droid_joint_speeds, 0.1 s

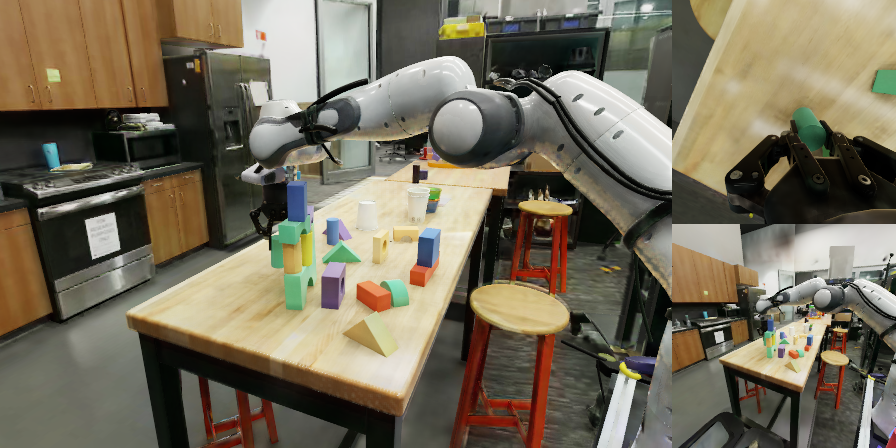R joints -8 52 7 -55 -5 110 -140, 792 -49 77, 5 2 -100, -67 -74 -5, 34. Camera 88 580 424, 61 -74 -30, -77 -63 -1

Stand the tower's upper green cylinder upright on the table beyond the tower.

[0.00, 0.10, 0.01, 0.12, -0.02, -0.10, -0.04, 1.00]
